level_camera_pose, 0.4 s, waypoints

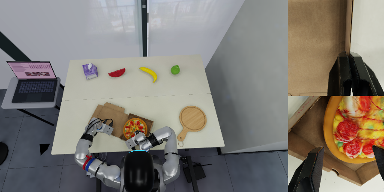R -40 1004 192, -5 96 28, -49 -27 83, 56. L -294 1030 233, 1 100 -5, -35 -4 -94, 2. Camera 1062, -1 90 43, 100 2 0
R490751298495596528451473583056 L426758308501600495465496406002

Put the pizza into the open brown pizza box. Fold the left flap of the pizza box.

R492744299492596529443472578057 L426758308501600495465496406000
